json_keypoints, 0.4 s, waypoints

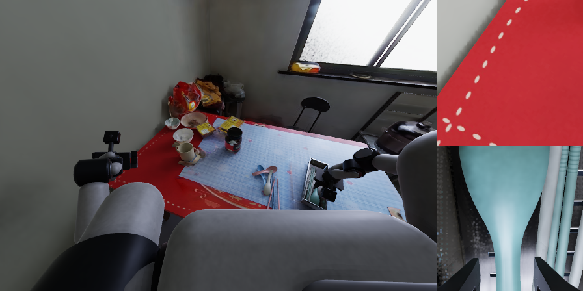R 367 -425 30, -1 -1 -100, 53 85 -1, 28. L 410 468 200, 70 33 -63, 25 -94 -22, 89. Base. Camera 61 59 627, 71 1 -71, 1 -100 0
{"right": {"points": [367.8, -424.6, 149.6, 353.9, -445.8, 29.8, 379.7, -405.1, 29.4]}, "left": {"points": [326.0, 428.1, 275.9, 423.6, 416.0, 188.1, 396.7, 519.2, 211.9]}, "base": [0.0, 0.0, 0.000]}

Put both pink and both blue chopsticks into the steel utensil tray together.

{"right": {"points": [371.2, -421.2, 178.0, 356.9, -442.8, 58.3, 383.0, -401.5, 57.7]}, "left": {"points": [327.1, 428.2, 276.9, 424.0, 416.2, 188.2, 396.8, 519.3, 211.9]}, "base": [0.0, 0.0, -0.001]}
